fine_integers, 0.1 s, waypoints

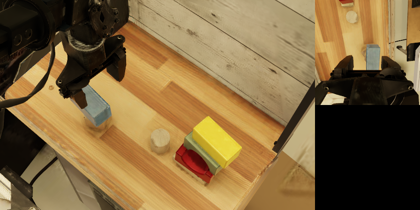R 239 56 123, -4 -2 -100, -99 11 4, 52. Camera 66 -189 615, 36 30 -89, 64 -77 0
23896,5553,12276,20673,-23131,-202,5160

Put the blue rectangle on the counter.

23009,6649,11619,20678,-23497,11,5160
